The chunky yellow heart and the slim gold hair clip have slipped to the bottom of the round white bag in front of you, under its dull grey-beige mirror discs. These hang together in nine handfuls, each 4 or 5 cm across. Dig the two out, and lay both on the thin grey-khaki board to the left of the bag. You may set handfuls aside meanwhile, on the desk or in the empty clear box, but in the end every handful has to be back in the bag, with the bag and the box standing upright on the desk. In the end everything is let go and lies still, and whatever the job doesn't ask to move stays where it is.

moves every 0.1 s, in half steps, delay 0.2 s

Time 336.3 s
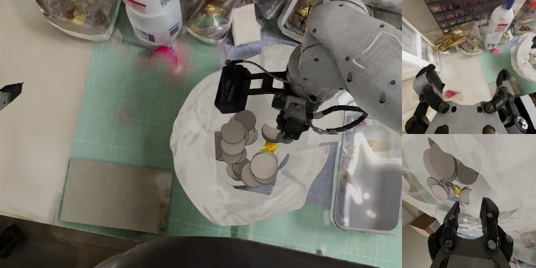C580 R530753293485596476519527594048e577648255 L426702305535556575591500458120e413692184

R497516489
R497516489
R497514489
R498512487
R499510486
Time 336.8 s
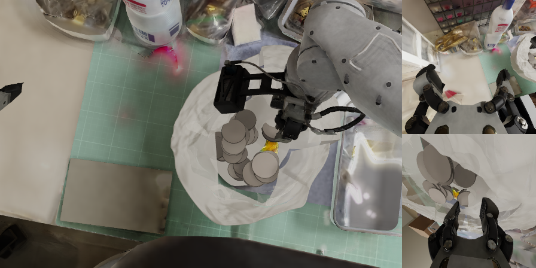C580 R530754293485596476519526595047e576649255 L426702305535556575591500458120e413692184

R499510486
R499510486
R499510486
R499510486
R499510486
R499510486
R499510486
R499510486
R499510486
R499510486
R497500489
R494490492
R491492492499500499500
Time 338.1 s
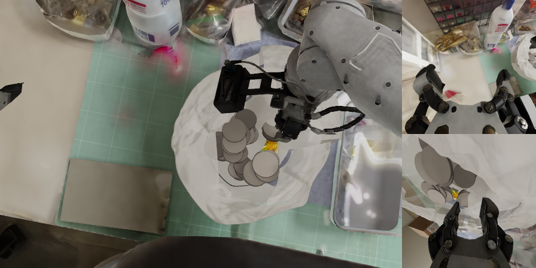C580 R530754293485596476520526594047e576649255 L426702305535556575591500458120e413692184

R487498494501502496500
R483500495501502493500
R481500494501500493500
R487500496503500494500
R496502496
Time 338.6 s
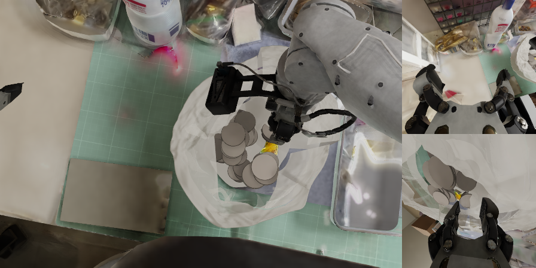C580 R527754292489597477522525594047e575649256 L426702305535556575591500458120e413692184

R498504496
R498504496
R497502497
R498502496
R498502496
R498502496
R498502496
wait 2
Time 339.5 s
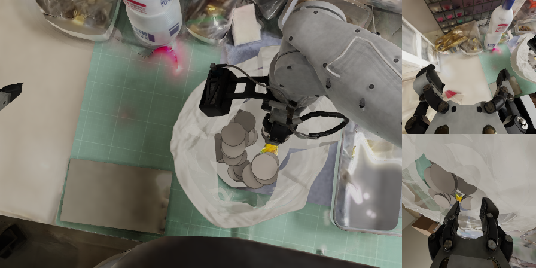C580 R526754292491597478523524594047e574649256 L426702305535556575591500458120e413692184

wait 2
R499504499500500500494
R497508497500500500494
R497510497
R499508499
R501504501
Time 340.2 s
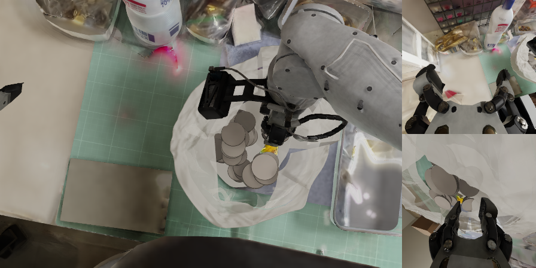C580 R526755291490597477522524594042e573649256 L426702305535556575591500458120e413692184

hold
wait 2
R500500503500500500494
R501500501500500500494
R500500500500500500489
R500500500500500500489
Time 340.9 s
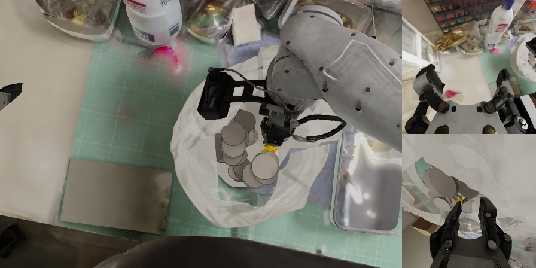C580 R526756291490597477523524594037e573650256 L426702305535556575591500458120e413692184

R500500500500500500489
R500500500500500500494
R504460496500500500494
R509420492500500500494
R498406493513490501504
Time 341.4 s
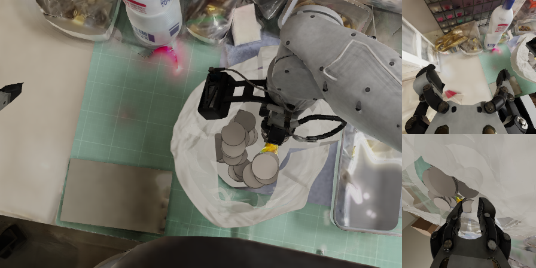C580 R526754290491597477523525594035e575647256 L426702305535556575591500458120e413692184

R484418488524478500500
R477450472524470500500e539464487
R483474471524472500500e535482485
R485490465523474502500
R485494465524472500500
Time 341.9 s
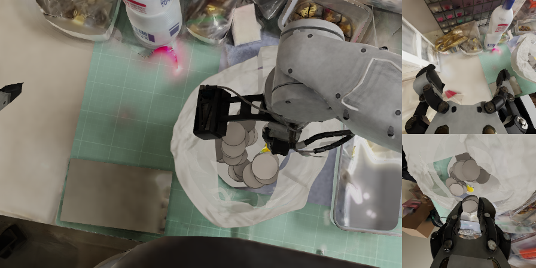C580 R524739285494600495504506600035e585636254 L426702305535556575591500458120e413692184

R490498464524472500500
R488498462524472500500
R490512464523474499500
R490522467520476499500
R493522472513484501500
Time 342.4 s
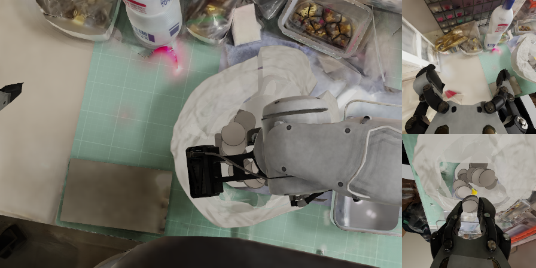C580 R521739278494599514482485597035e589635252 L426702305535556575591500458120e413692184

R495522482504492501500e501522499
R500522494
R501522499
R500516503
R499514501
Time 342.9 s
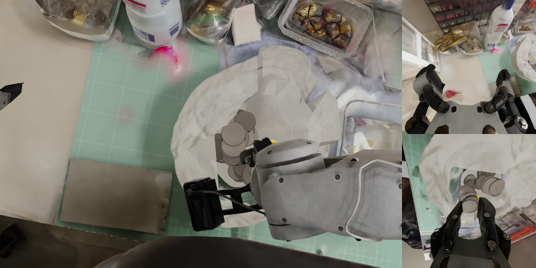C580 R520745275492598519475479595035e589638251 L426702305535556575591500458120e413692184

R499512501
R500514500
R500514500
R500512500
R499506501
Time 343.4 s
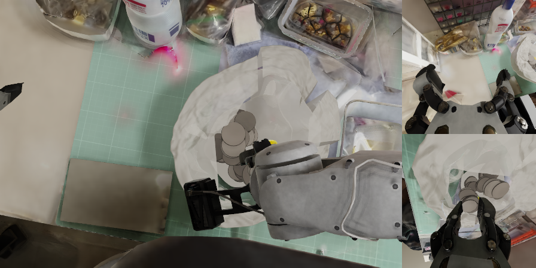C580 R520748275492598519475479595035e588640252 L426702305535556575591500458120e413692184

hold
hold
hold
R501500501500500500514
R501500501500500500509
R500478500500500500505
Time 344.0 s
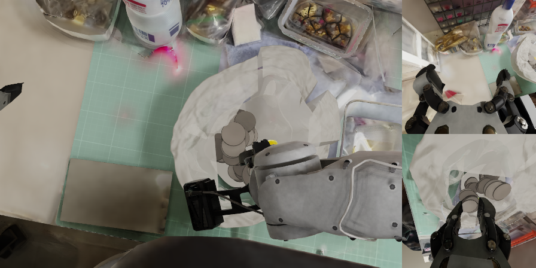C580 R520749275492598519475479595041e588640252 L426702305535556575591500458120e413692184

R500454500
R503454511495488503500
R508468521489474506500
R516476530488472505500
R517478532488472505500
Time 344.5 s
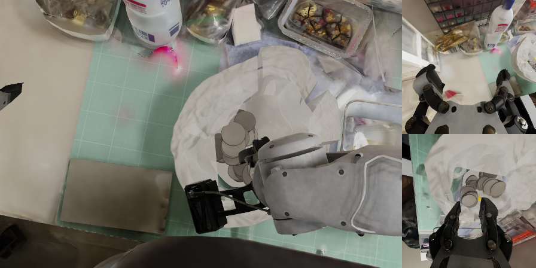C580 R521742275488599511463486592043e590636251 L426702305535556575591500458120e413692184

R516480530486472506500e512490492
R517478529486474506500e508494494
R512478529488474508500
R513478528488472508500
R514478529486472506500
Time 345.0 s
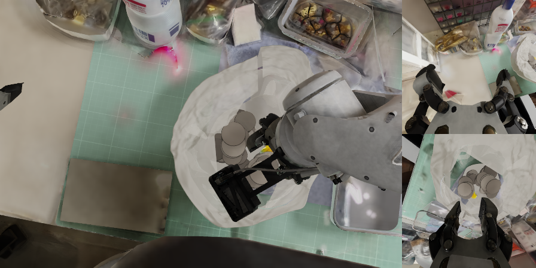C580 R524738280482598494442494581043e591633250 L426702305535556575591500458120e413692184

R511480526486472506500e473480516
R509482526485472508500e456468522
R518480527486470504500
R515488522494484500500
R506494511
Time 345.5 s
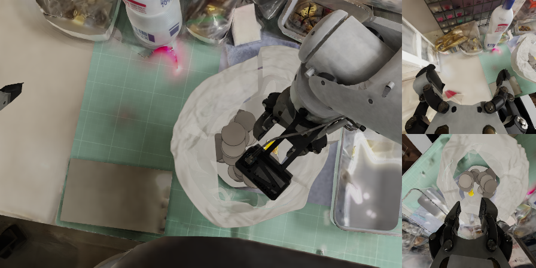C580 R527733285479594474422500563043e587630252 L426702305535556575591500458120e413692184

hold
hold
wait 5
R499518501509506492488
R499536501519512485488
R494552489516510485493
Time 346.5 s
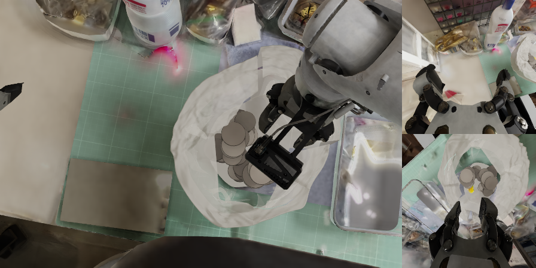C580 R528734288482596479423500563039e584630254 L426702305535556575591500458120e413692184

R491560489515510486500e468502514
R492560491508506491500e457498518
R504552493501498493500
R504544498
R498532496
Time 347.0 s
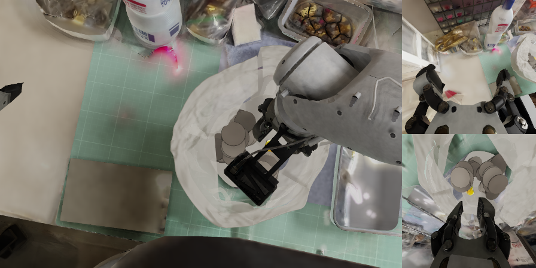C580 R527748287491599490427500568033e579632256 L426702305535556575591500458120e413692184

R498526496e472496510
R499524499e469490510
R504520501
R503516503
R499516499
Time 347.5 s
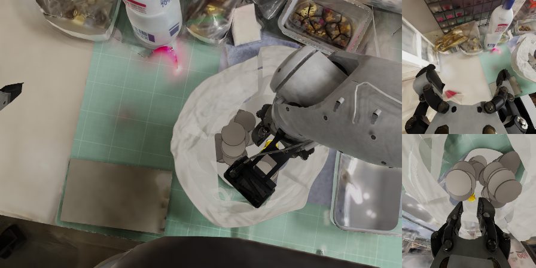C580 R527753287491599490427500568033e575634257 L426702305535556575591500458120e413692184

R498516496e479498505
R497516497e476496506
R501512501
R502506504
hold
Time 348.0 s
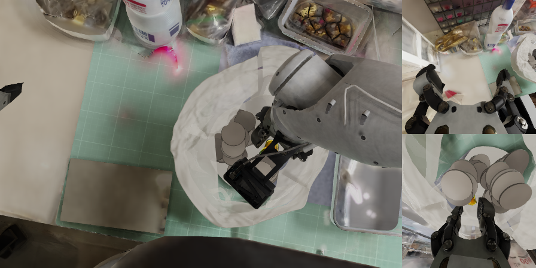C580 R527757287491599490427500568033e572634258 L426702305535556575591500458120e413692184

hold
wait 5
R499500499500500500494
R497498497500500500494
R497498497500500500489
R499498499500500500489
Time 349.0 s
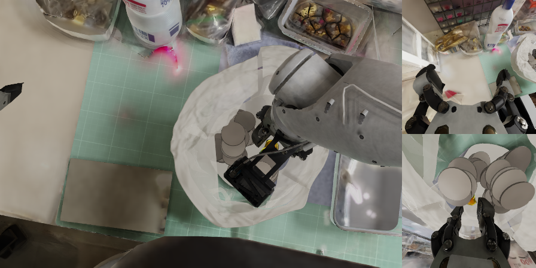C580 R527757286491599490427500569028e572635258 L426702305535556575591500458120e413692184

R499498499501500501489
R499498499501500501489
R499500499499500501494
R500500500499500501494
R500500500500500500494
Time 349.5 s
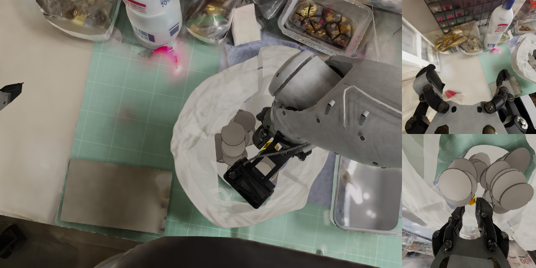C580 R527757286490599490427500568023e572634258 L426702305535556575591500458120e413692184

R500500500500500500504
hold
R504500504
R506498508
R508498509
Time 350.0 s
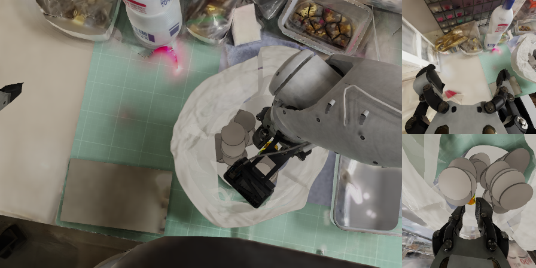C580 R527757286490599490427500568023e572634258 L426702305535556575591500458120e413692184

R512496511
R513496512e487486502
R512496514e485484502
R509496511
R503498505501500499504
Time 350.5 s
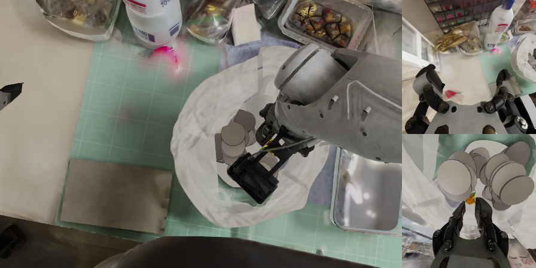C580 R528757288490599489427500568021e571633258 L426702305535556575591500458120e413692184

R502498504
R502498504
R502498504
hold
hold
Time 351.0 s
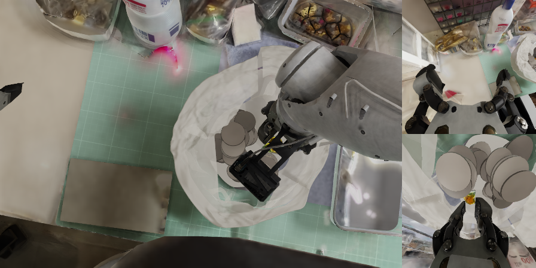C580 R529756289490599489427500568021e570633258 L426702305535556575591500458120e413692184

hold
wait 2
R503502497500500500514
R504506496500500500513
R500506492500500500510
R495504490
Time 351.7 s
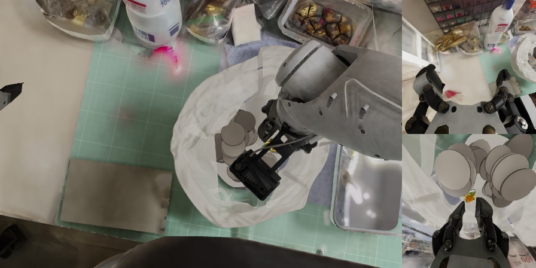C580 R529756289490599490427500568031e570633259 L426702305535556575591500458120e413692184

R491504486
R488504486
R490504491e487496502
R493504493e487496502
hold
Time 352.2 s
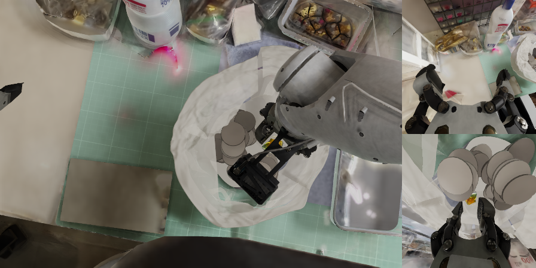C580 R527757287490599490427500569033e570632259 L426702305535556575591500458120e413692184

hold
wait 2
R500500500500500500494
R500498500500500500494
R501498499500500500489
R500500497500500500489
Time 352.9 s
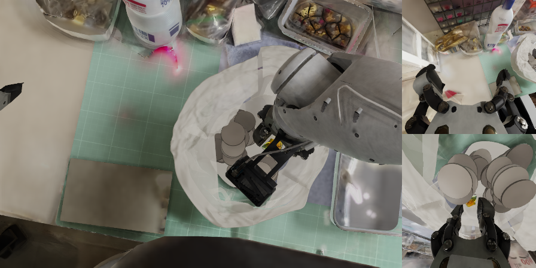C580 R527757287490599490427500568027e568632259 L426702305535556575591500458120e413692184

R500500500500500500489
R500500500500500500489
R500500500500500500494
R503460505500500500494
R506420511500500500494
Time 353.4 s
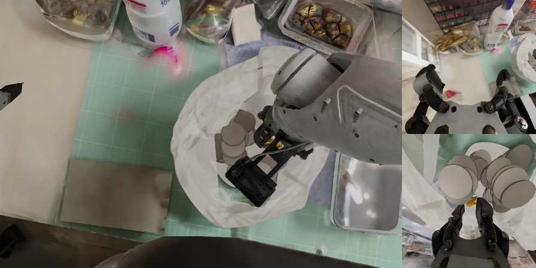C580 R527757287490599490427500568025e569629258 L426702305535556575591500458120e413692184

R485402502501504501504
R465406482
R444440466500506500500
R439472467501508501500
R433488461500508500500
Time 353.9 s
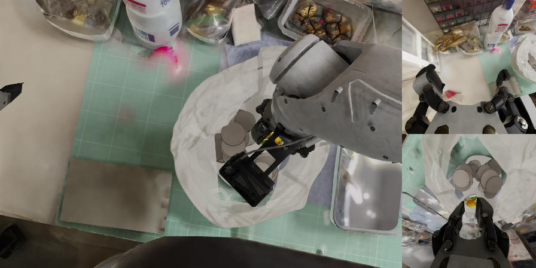C580 R521738283490599490431500572025e569618257 L426702305535556575591500458120e413692184

R459492477
R456492480501504501500
R447492472501508501500
R431488460499508501500
R459492477
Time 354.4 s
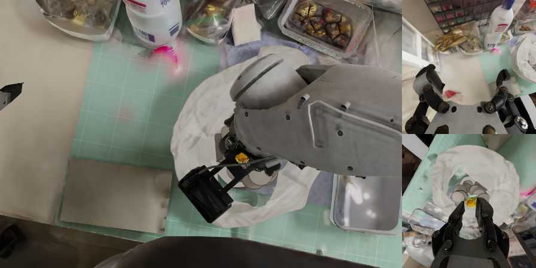C580 R508736276489599491437500578025e563616257 L426702305535556575591500458120e413692184

R458496478500504500500
R447498472501510499500
R428498460500510500500
R433508458500510500500
R434518460499512501500e474542509
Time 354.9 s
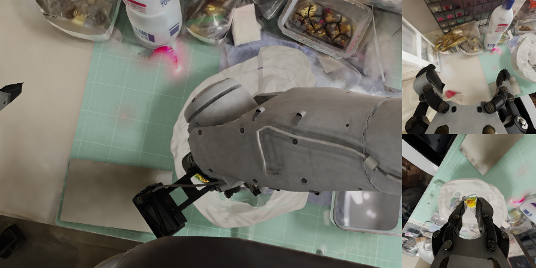C580 R497735270489599492443500582025e556617258 L426702305535556575591500458120e413692184

R434522463499514501500e479554511
R456514474499508501500
R459518474499508501500
R450528474500514500500
R440534462499512501500e478570504
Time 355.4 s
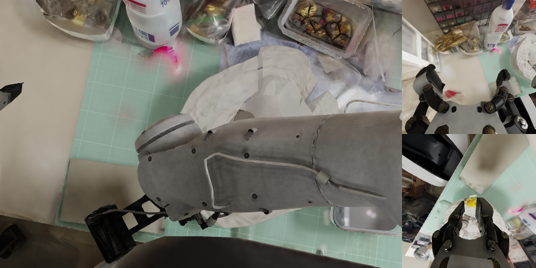C580 R484740263488599494452500588025e550625259 L426702305535556575591500458120e413692184

R463522475499506501500e499562504
R481530485
R491540498
R494544495e504556498
R495536493e511556497
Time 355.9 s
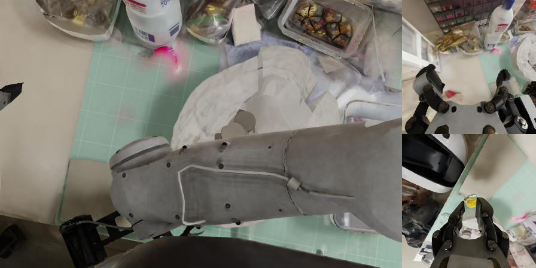C580 R476747259487599494457500590025e547635259 L426702305535556575591500458120e413692184

R494528492
R494520495
R497518497500502500500
R498514496e511532497
R497512497e515536495
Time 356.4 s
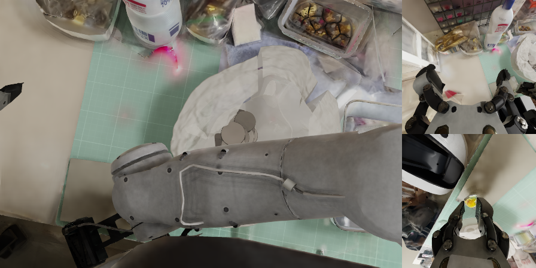C580 R476754258487599494458500591025e547644259 L426702305535556575591500458120e413692184

R496512496
R497510497
R499510499
R499510499e510524495
R500506497e508522497
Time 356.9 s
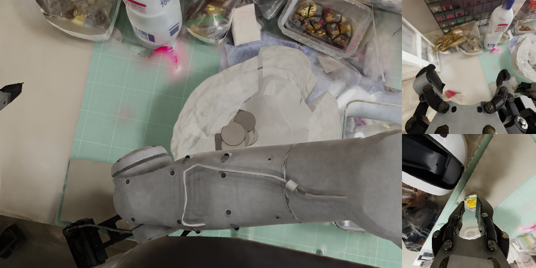C580 R476757258487599495458499591025e548649258 L426702305535556575591500458120e413692184

R498502496
hold
hold
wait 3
R500500500500500500514
R500498500500500500509
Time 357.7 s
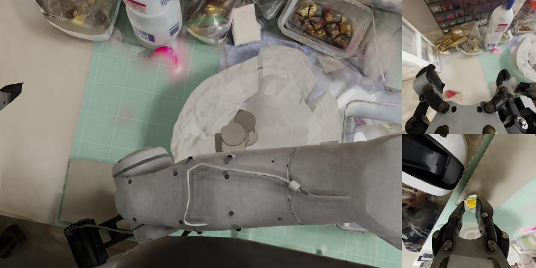C580 R476758258487599494458500591025e550651258 L426702305535556575591500458120e413692184

R500458500500500500505
R500420500
R517408520500508506500e558466507
R540418536499518507500e584474502
R556446545499524507500
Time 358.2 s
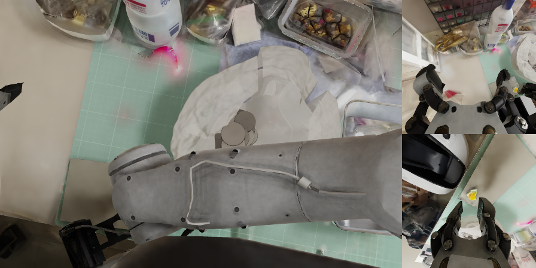C580 R477746258486599494460500591034e555646259 L426702305535556575591500458120e413692184

R555462544500524508500
R557472541499524507500
R534482525500514506500
R537488522500512506500
R552490525500516506500
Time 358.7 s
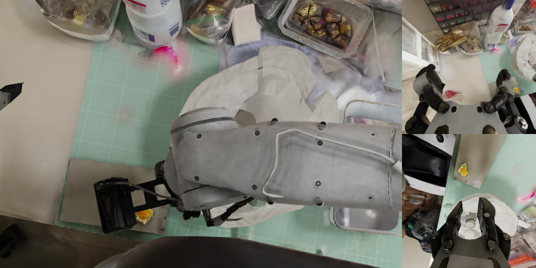C580 R490737268480598496478499598034e573642257 L426702305535556575591500458120e413692184

R569490537499520504500
R541494520500510503500e543504482
R543498517500508503500e543508479
R553500515499510504500
R571504526499516504500
